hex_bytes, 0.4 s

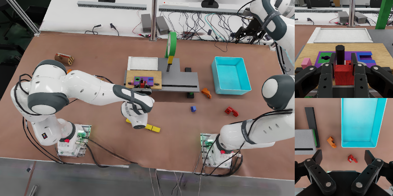R 593 686 674, 0 100 -8, 100 0 -4, 87. L -27 908 522, 4 27 96, 100 0 -4, 29. Camera 1113, 1 91 41, 100 -1 0

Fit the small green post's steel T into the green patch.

8008008008008008000008027FE803800800800AD8
